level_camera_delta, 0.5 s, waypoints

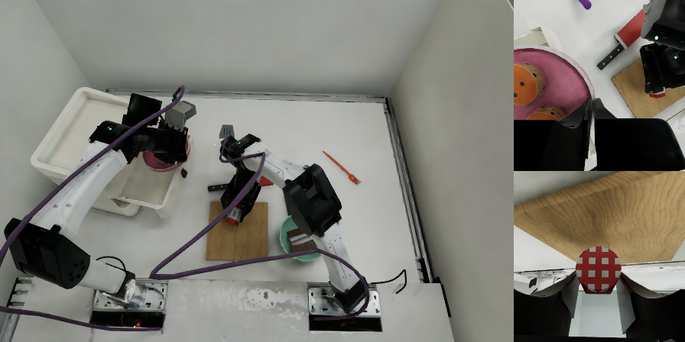R -50 892 323, -15 93 -34, 93 2 -36, 44. L -192 735 438, 43 79 44, 83 -15 -54, 4. Camera 963, 2 88 47, 100 -2 0

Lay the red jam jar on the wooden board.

R501500492495500498486 L502497502502501499496
